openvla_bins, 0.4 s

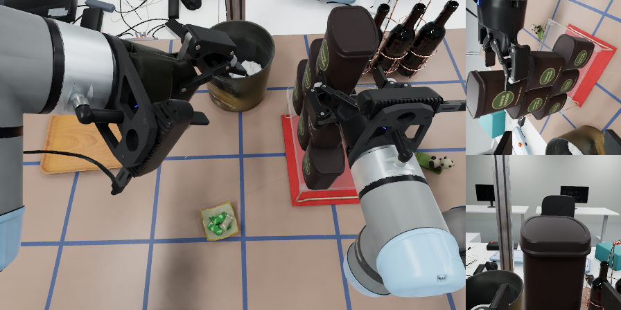R 186 -134 481, -2 -82 58, 100 -5 -3, 87. L -13 -81 404, 64 -5 77, -57 64 52, 87. Camera 804, -4 -42 -91

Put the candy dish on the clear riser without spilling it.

127 133 121 128 128 128 254 128 128 128 128 128 128 254
